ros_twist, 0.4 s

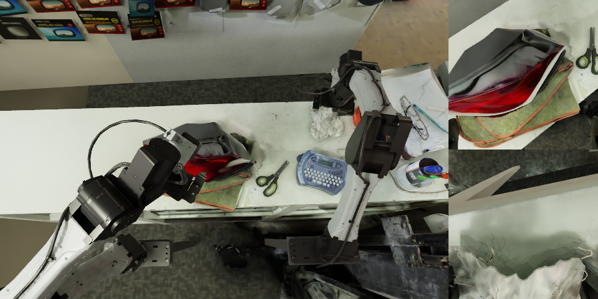R 462 -355 17, 2 4 -100, -22 -98 -5, 87. L 207 102 282, 49 -34 -80, -57 -82 -1, 98. Camera 45 4 890, 31 1 -95, -2 -100 -1

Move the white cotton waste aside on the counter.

right_twist: {linear: {x: 0.000, y: 0.003, z: 0.007}, angular: {x: 0.00, y: 0.00, z: 0.01}}
right_gripper: {position: 0.098}
left_twist: {linear: {x: 0.000, y: 0.000, z: 0.000}, angular: {x: 0.00, y: 0.00, z: 0.00}}
left_gripper: {position: 0.098}
